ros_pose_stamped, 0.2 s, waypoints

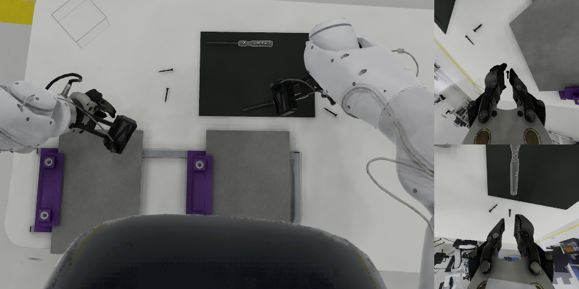R 511 -209 52, 6 -17 -98, 95 32 1, 19. L 410 264 68, 30 -28 -91, -82 42 -40, 5. Camera 183 0 1062, 18 2 -98, 10 -100 0
right_pose: {position: {x: 0.5110, y: -0.2095, z: 0.0520}, orientation: {x: 0.581, y: 0.809, z: -0.049, w: 0.074}}
right_gripper: {position: 0.0195}
left_pose: {position: {x: 0.4100, y: 0.2639, z: 0.0682}, orientation: {x: -0.501, y: 0.839, z: -0.202, w: 0.060}}
left_gripper: {position: 0.0052}

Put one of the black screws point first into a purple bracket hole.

right_pose: {position: {x: 0.5110, y: -0.2095, z: 0.0520}, orientation: {x: 0.581, y: 0.809, z: -0.050, w: 0.074}}
right_gripper: {position: 0.0193}
left_pose: {position: {x: 0.3660, y: 0.3109, z: 0.0861}, orientation: {x: -0.606, y: 0.733, z: -0.310, w: -0.005}}
left_gripper: {position: 0.0000}
